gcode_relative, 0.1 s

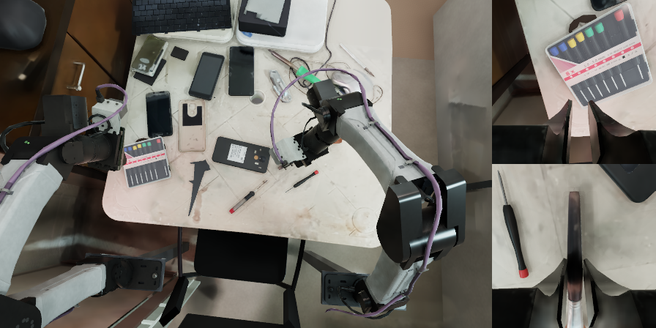R 341 -140 22, -26 39 -88, 84 54 -1, 17. L 285 330 93, 33 -5 -94, -17 -99 0, 18. Camera 157 -6 766, 20 2 -98, 7 -100 -1

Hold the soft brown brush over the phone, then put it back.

T1 G91 G1 X-0.5 Y12.6 Z3.5 A0.1 B-0.1 C-0.1 S0.0
T2 G91 G1 X0.0 Y0.0 Z0.0 A0.0 B0.0 C0.0 S18.0
